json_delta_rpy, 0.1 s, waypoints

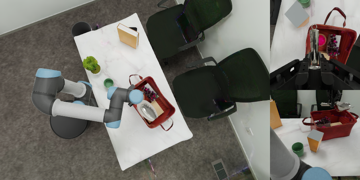R 419 -130 321, 0 0 -100, 95 32 0, 18. Camera 383 -184 1508, 5 10 -99, 90 -43 0

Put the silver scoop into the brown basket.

{"arm": {"position": {"x": 26.5, "y": -14.2, "z": -80.3}, "rotation": {"roll": 0.0, "pitch": -0.2, "yaw": -0.8}, "grip": 0.00}}
